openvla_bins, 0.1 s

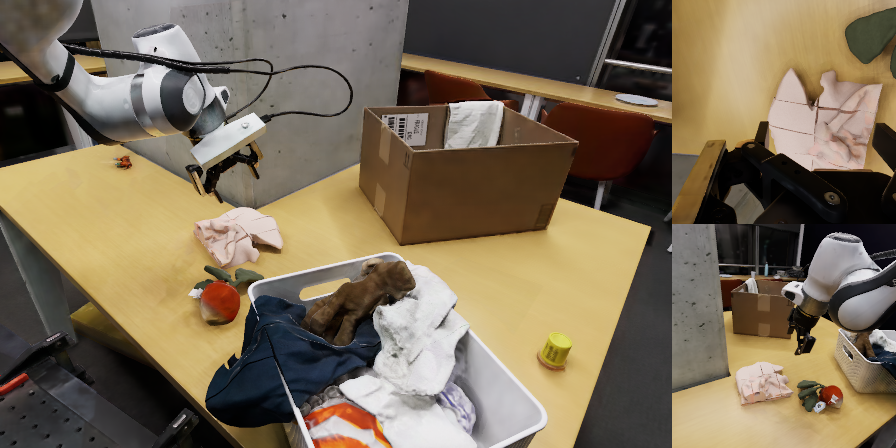R -208 -74 890, 21 66 73, -76 58 -30, 89. Camera 609, 5 -85 -52

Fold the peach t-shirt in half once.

128 128 128 128 128 128 254
